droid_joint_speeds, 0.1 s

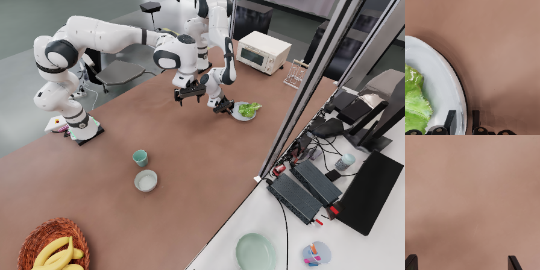R joints 32 23 9 -83 -2 106 69, 514 -81 310, -1 0 -100, -46 -89 0, 89. L joints -25 37 -12 -112 60 132 -42, 548 264 23, 34 42 -84, -54 -65 -54, 20. Camera 1101 -596 1036, -43 45 -79, 72 70 0

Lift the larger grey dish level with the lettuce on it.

[0.00, 0.00, 0.00, 0.00, 0.00, 0.00, 0.00, 0.01, 0.00, 0.04, 0.02, 0.02, 0.02, 0.03, -0.01, 0.77]
